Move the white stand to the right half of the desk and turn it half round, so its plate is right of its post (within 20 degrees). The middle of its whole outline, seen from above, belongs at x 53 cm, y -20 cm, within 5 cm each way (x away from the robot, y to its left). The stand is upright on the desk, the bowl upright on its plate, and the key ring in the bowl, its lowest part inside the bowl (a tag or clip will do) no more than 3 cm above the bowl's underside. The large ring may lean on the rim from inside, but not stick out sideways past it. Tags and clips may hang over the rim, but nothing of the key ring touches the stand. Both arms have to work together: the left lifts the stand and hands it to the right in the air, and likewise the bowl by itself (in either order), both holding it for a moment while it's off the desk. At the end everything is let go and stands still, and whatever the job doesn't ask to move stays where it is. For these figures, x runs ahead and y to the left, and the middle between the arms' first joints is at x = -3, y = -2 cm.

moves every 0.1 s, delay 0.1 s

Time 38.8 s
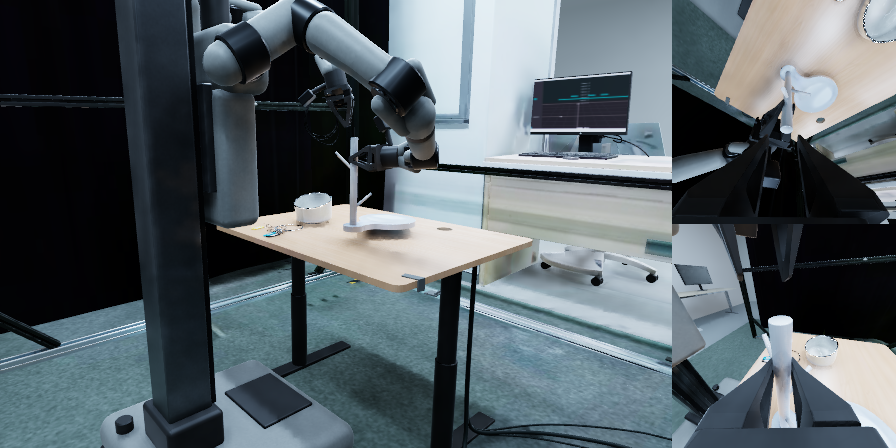C512 R514521562418509556556501583020e528481457 L508499561524597491507508599034e424425587

R519501509501520500490 L486506517493481505500
R519501509500520500490 L486506516492481505500
R520500510500521500490 L486505516492481505500
R520501510500521500490 L485506517493481505500
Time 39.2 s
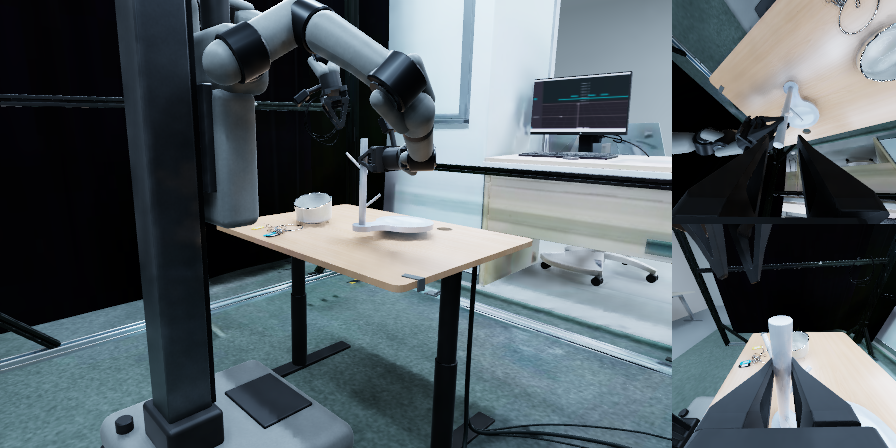C512 R521522567438509578578501563020e528480453 L504500567522597487481518597034e419424587

R520501509500520500490 L485507517493481505500
R519502508500520499490e496505492 L485508517492481505500
R519502509500520499490e496507493 L483515520492481505510
R519502509500520499490 L481520521492481505510
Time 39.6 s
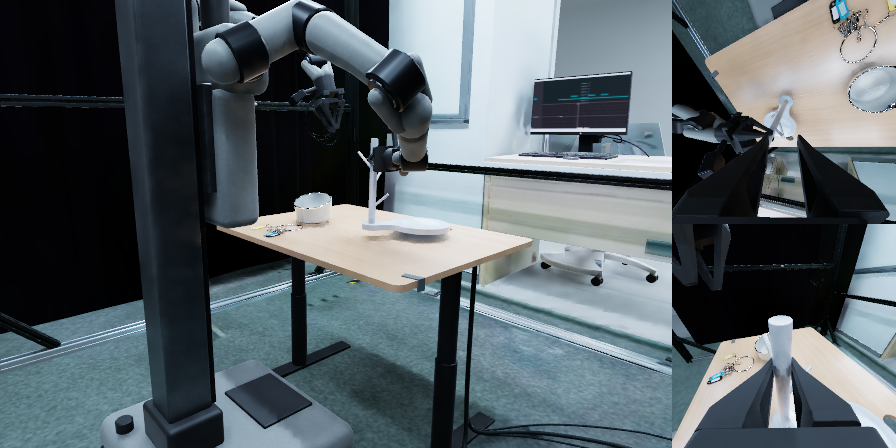C512 R529522572463508593593501537020e527480451 L499503574522596483457525587038e414424587

R519504508500519500490 L480526522491481506507
R518502509500519499490 L479530522491481506500
R510501506500512499490 L484522513494487504500
R508499507500511499490 L483521512494488504500
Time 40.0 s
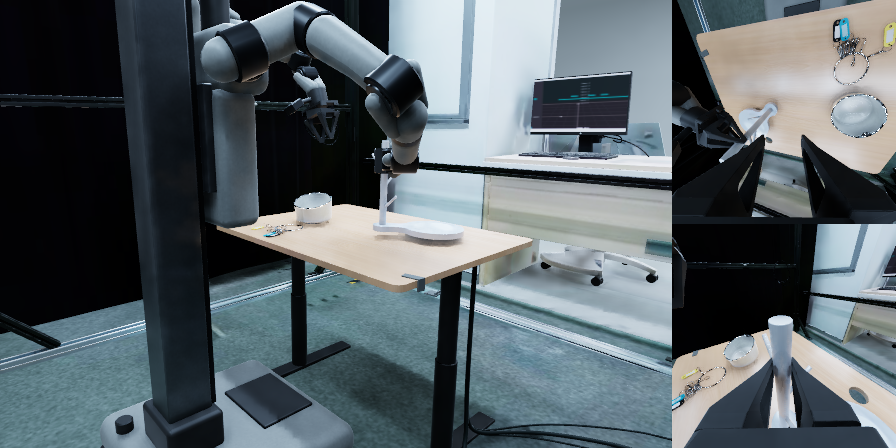C512 R537524575488509599599502512020e526483451 L493511583521596480437529572043e409426588

R514500509500515499490 L482525516492485504500
R510500507500511499490 L486521513493488504500
R508500507501511500490 L483524512493487505500
R513500509501516499490 L483525513492484504500
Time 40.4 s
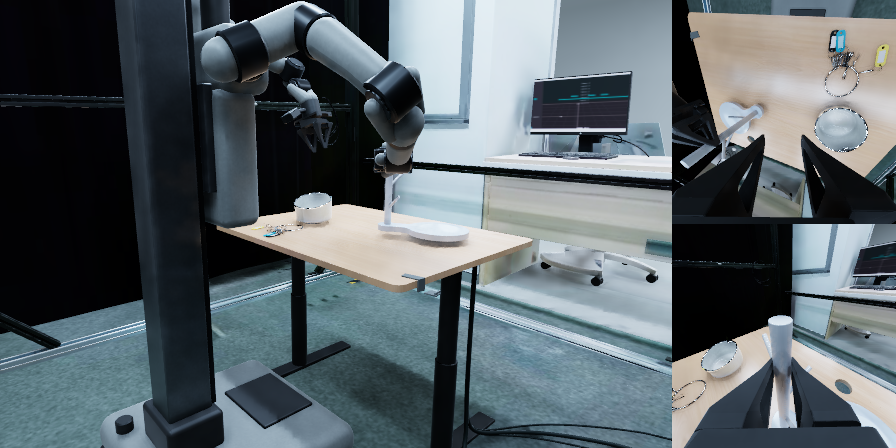C512 R543524578509509599600501491020e525487453 L489518589522595477424532557043e406429590

R510501507500512499490e496516504 L485520511494488503500
R509500508500511499490e495519505 L481523514493487504500
R514500508500515499490 L483525515491485504500
R510500506500512499490 L486521511493488504500
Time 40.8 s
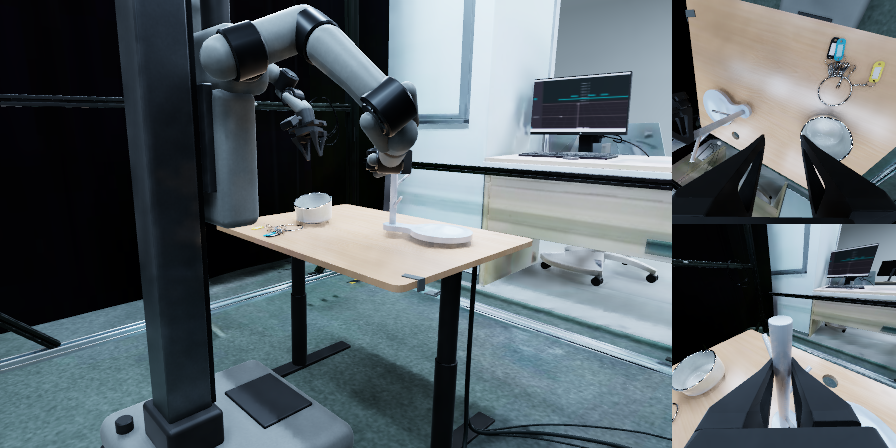C512 R547525581528510596596501472020e523494456 L484525597523594475414532540043e405432591

R511499508501512499490 L484523511493488504500
R518500508500516498490e466562509 L483525512492485504500
R513501507500512499490e463561506 L485522511494487503500
R504508503501510502490e461553510 L483522511493487503500
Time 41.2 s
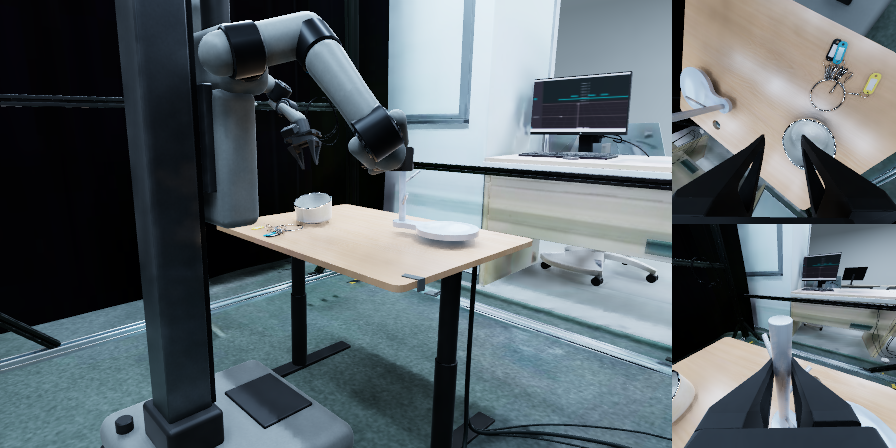C512 R554520584545506589589498455020e517506460 L479532602524593474408531525043e404436592

R501516506499510503490 L484524513491485503500
R506505505500509500490 L485522511493488503500
R505500505502506499490e476523515 L485523510493487503500
R506505502500505499490e477519512 L485524513492484503500
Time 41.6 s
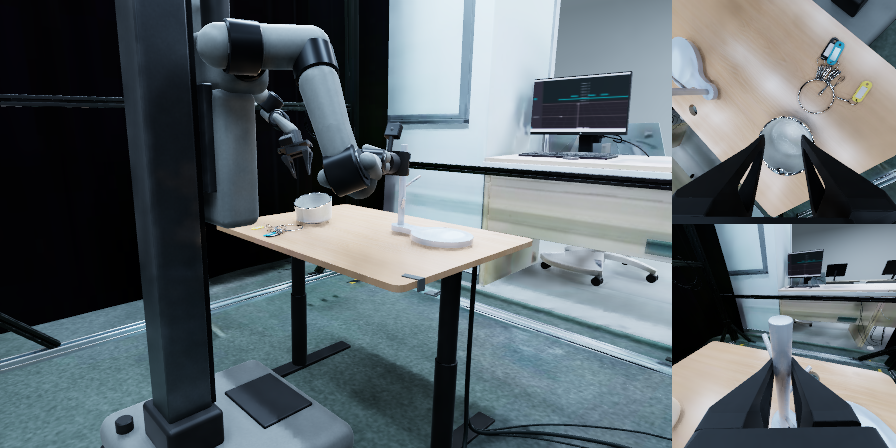C512 R554526586554509584584501446020e505520464 L475538607526592470405529508043e403440594

R502506502 L486521511494488503500
R498506503 L485521507493489503500
R501505501e484510505 L488519508493488502500
R501506500e479513506 L486521511493488503500
